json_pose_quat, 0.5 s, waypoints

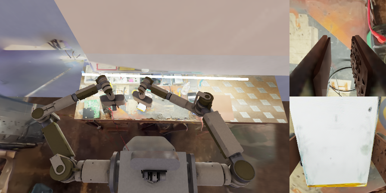R 466 61 36, 1 -1 -100, -46 -89 1, 67. L 414 248 143, 0 0 -100, -8 100 0, 17. Camera 39 23 1314, 36 2 -93, 2 -100 -1
{"right": {"position": [0.466, 0.061, 0.036], "rotation": [0.004, 0.972, -0.236, 0.004], "gripper": 0.067}, "left": {"position": [0.414, 0.248, 0.143], "rotation": [0.002, 0.039, -0.999, 0.002], "gripper": 0.017}}

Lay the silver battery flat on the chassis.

{"right": {"position": [0.464, 0.070, 0.033], "rotation": [0.004, 0.968, -0.253, 0.004], "gripper": 0.055}, "left": {"rotation": [0.001, 0.039, -0.999, 0.002]}}
